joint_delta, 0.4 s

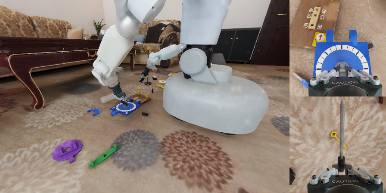R joints -37 61 -15 68 -94 21 -36, 571 -226 91, 52 3 -85, 33 92 23, 16. L joints 33 -32 33 -73 -6 -6 51, 349 300 102, -3 -45 -89, -100 3 2, 14. Camera -126 840 474, 47 -78 -41, -86 -52 0

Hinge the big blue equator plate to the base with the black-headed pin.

R571594476364489510629484 L455393478485560624539486
